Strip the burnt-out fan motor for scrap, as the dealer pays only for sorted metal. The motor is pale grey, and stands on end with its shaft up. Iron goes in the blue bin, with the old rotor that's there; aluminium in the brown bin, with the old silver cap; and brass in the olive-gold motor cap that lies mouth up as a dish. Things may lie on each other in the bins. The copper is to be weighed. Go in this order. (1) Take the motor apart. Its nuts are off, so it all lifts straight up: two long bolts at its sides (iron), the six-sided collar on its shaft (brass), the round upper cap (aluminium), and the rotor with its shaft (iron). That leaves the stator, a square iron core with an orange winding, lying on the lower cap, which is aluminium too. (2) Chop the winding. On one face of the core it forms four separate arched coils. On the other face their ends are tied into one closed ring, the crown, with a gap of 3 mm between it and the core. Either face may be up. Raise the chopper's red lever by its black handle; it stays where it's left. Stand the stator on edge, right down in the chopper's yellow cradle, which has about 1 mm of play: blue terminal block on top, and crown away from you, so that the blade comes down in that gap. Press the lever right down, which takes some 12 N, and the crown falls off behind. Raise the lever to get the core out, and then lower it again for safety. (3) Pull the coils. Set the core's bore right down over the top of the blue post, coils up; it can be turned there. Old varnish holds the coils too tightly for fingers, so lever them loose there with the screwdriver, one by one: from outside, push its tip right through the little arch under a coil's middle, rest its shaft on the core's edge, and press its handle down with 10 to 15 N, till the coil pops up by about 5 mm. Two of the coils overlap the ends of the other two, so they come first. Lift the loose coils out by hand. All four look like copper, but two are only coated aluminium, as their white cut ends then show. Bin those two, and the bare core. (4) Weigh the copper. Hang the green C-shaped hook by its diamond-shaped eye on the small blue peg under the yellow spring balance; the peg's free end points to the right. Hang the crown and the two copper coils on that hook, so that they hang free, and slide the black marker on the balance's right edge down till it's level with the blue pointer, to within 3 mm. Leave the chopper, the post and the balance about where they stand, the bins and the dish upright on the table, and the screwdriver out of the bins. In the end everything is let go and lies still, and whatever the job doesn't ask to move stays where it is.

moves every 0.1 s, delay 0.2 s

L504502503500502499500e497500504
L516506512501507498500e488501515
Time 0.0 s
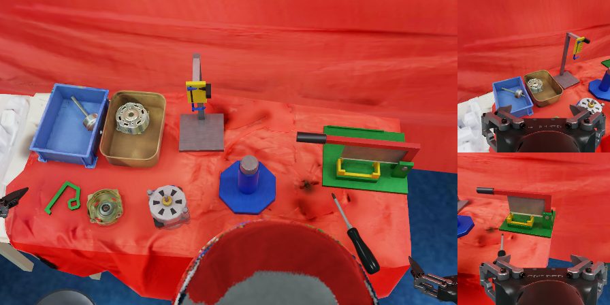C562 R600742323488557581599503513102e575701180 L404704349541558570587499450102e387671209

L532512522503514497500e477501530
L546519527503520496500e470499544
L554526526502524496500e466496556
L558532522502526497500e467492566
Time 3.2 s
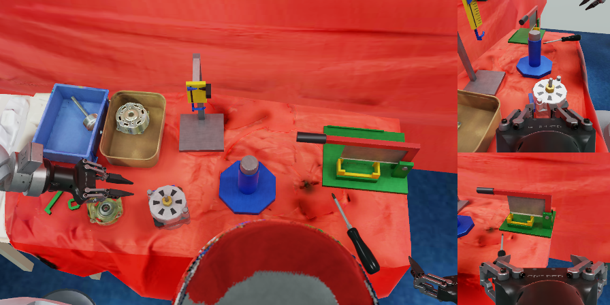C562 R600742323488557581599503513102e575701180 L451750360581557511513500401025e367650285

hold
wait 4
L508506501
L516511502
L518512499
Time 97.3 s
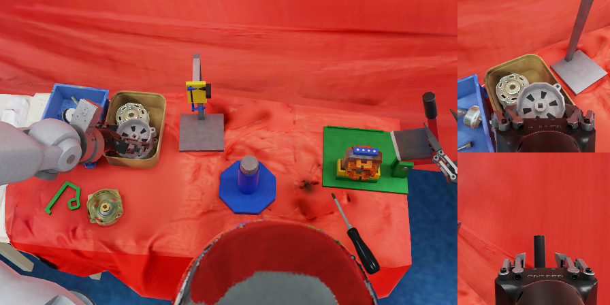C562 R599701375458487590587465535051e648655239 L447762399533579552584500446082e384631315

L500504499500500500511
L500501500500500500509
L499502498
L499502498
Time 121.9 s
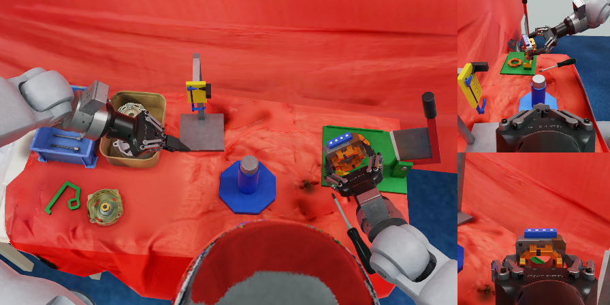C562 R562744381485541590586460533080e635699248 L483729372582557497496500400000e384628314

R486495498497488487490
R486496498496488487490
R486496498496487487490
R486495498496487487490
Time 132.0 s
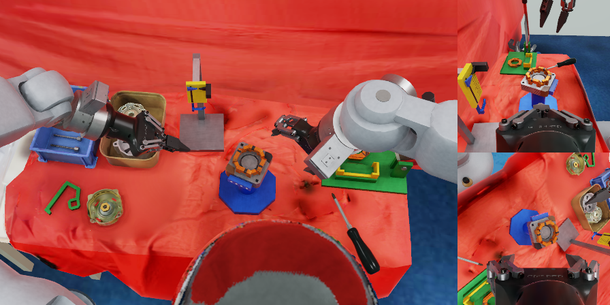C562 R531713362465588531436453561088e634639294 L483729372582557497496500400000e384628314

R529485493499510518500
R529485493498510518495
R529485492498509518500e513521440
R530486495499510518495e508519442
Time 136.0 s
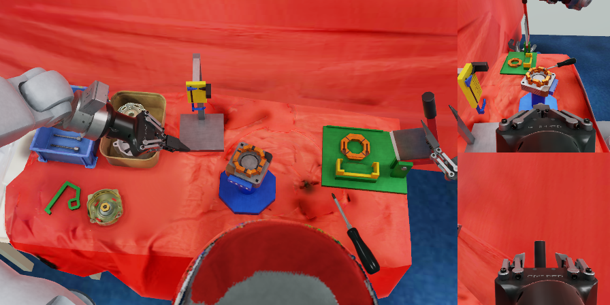C562 R597699375458486589586464535053e648653240 L483729372582557497496500400000e384628314

R508511500498502500500
R508511500498502499500
R507512500497502499500
R507512500497502500500
R507511500497502500500
R507511500497502500500
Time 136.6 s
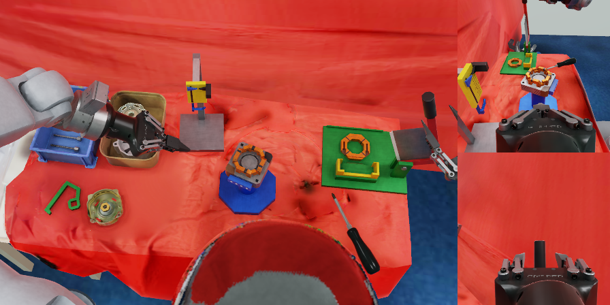C562 R597699375458486589586464535053e648653240 L483729372582557497496500400000e384628314

R503510509497502500493
R499509517497502500493
R496506522498501500491
R497506523498501500495
R502508514498502500476
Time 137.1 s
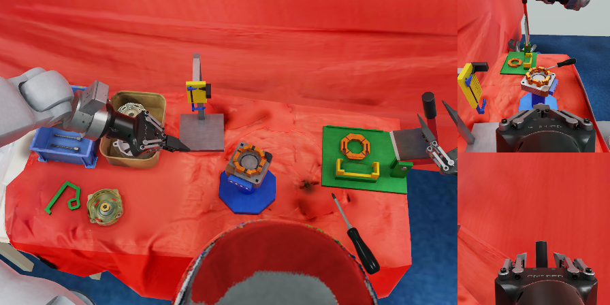C562 R594698381457486589586464536046e648654244 L483729372582557497496500400000e384628314

R506509505498502500478
R508511501498502500485
R506512500
R505512500497501499500
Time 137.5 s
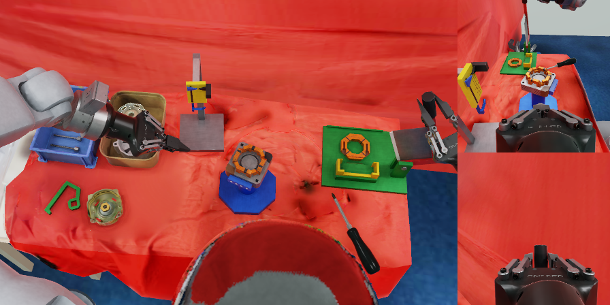C562 R593697384458485589587465535024e648655248 L483729372582557497496500400000e384628314

R505512500497501499500
R505512500497501499500
R492515501496502493500
R478518503496502486500
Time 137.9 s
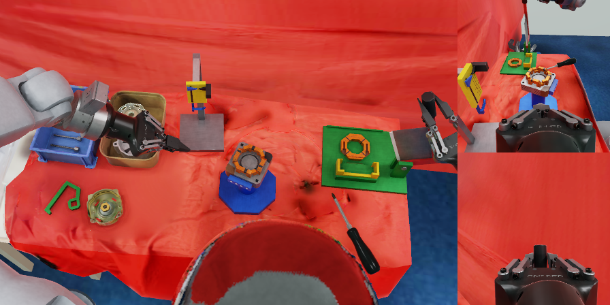C562 R593697384458485589587464535024e648655248 L483729372582557497496500400000e384628314

R470520503495501484500
R470521503495501484500
R472523503495501485500
R472525502495501485500
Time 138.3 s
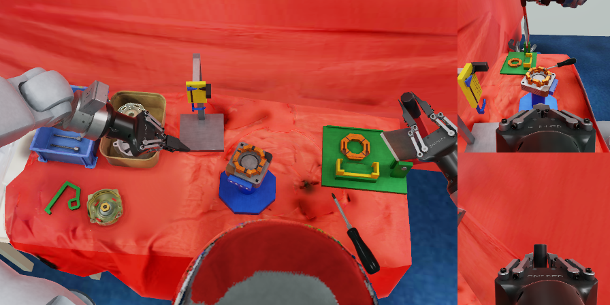C562 R581701386457496590577446535024e648655250 L483729372582557497496500400000e384628314

R473527502495501484500e499510512
R474528502495501484500e499511515
R476530502496501485500
R476532502496501485500
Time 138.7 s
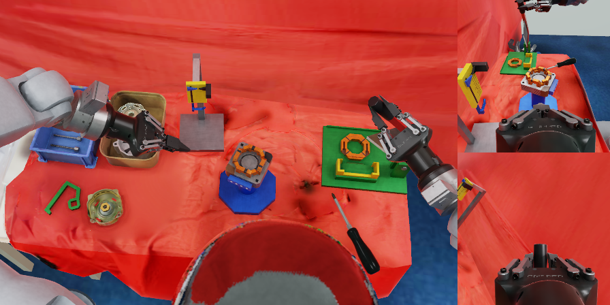C562 R569707387458509590563431536024e648657256 L483729372582557497496500400000e384628314

R478534501495501484500
R479535501495502484500
R481537501495502484500
R482538501495501484507
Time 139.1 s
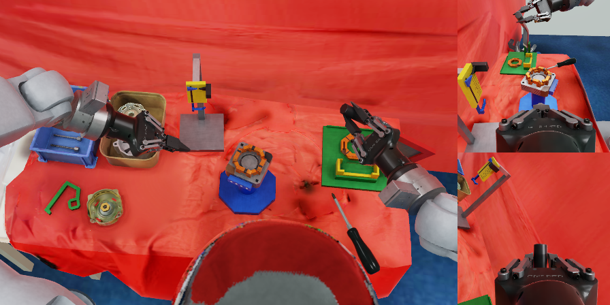C562 R558716389462520590545419537024e646660266 L483729372582557497496500400000e384628314

R484540500496501484500e490517528
R486541500496501484500e489519528
R488543500495501484500
R490544499495502484500
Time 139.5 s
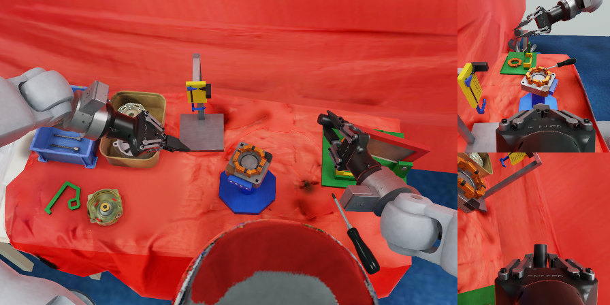C562 R549727390468530590525411539024e642665279 L483729372582557497496500400000e384628314

R493545499495502484500
R495543499495501485500
R500533498496501489500
R506519498498500491522e480470535
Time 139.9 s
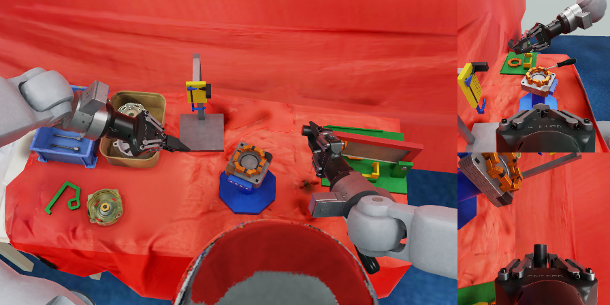C562 R543740390476539589510410542024e636666293 L483729372582557497496500400000e384628314

R508512498498501496522
R509510499498502498515
R508509499
R508509499
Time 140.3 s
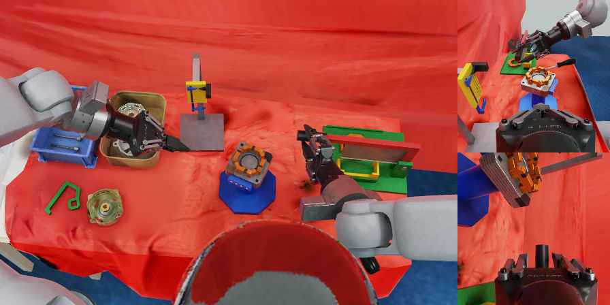C562 R542743390478541588503410543045e629657305 L483729372582557497496500400000e384628314

R509510499
R509510499
R511505492
R512502486
R511501485498501499500
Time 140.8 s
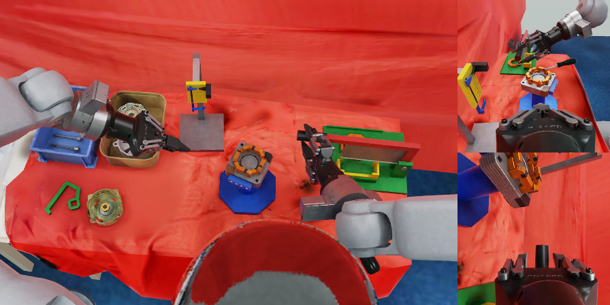C562 R543742389478541589504410542045e630656305 L483729372582557497496500400000e384628314

R510505491e502494497
R510505493
R510505492
R511505492
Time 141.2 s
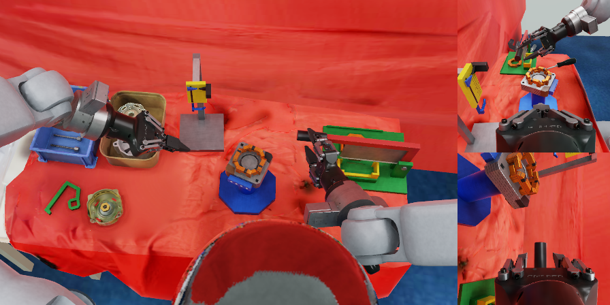C562 R544740385477541588504410543045e631652304 L483729372582557497496500400000e384628314

R511505493499502499500e496488506
R510505494e493485509
R508506493
R509506493
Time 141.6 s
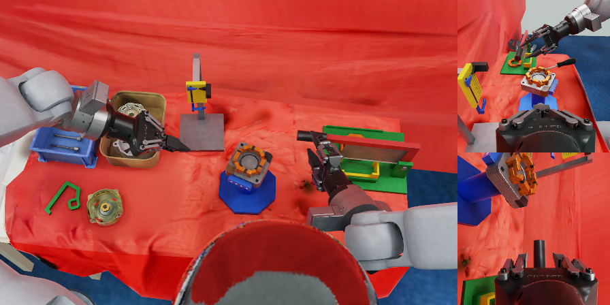C562 R545738383477540589505410542045e630649304 L483729372582557497496500400000e384628314

R510507495e494490506
R510507498e493490508
R507507499
R508508499
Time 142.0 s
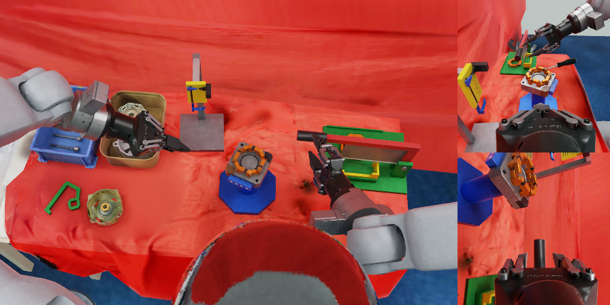C562 R545738381477540589505410542045e629646305 L483729372582557497496500400000e384628314

R508509499
R508509499
R508509499
R509509499
R509509499
R507507499
R506506500
